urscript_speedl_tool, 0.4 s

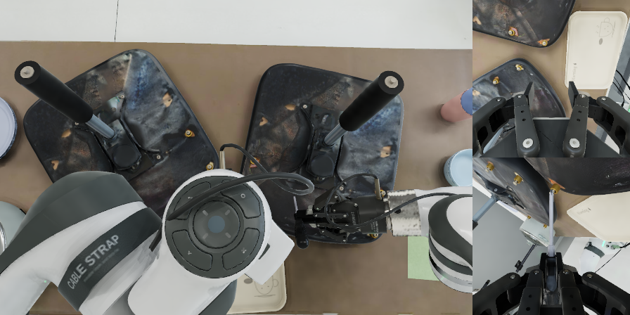R 155 669 -28, -90 43 -5, 30 53 -79, 14. L -9 554 -16, 0 100 0, 6 0 -100, 52. Camera 874, 1 99 15, 100 -1 0

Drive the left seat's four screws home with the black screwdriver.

speedl(in_tool([-0.034, -0.040, 0.106, 0.11, -0.21, 0.68]), a=5) # right
rq_move(254) # right
speedl(in_tool([0.000, 0.000, 0.001, 0.00, 0.00, 0.00]), a=5) # left
rq_move(105) # left
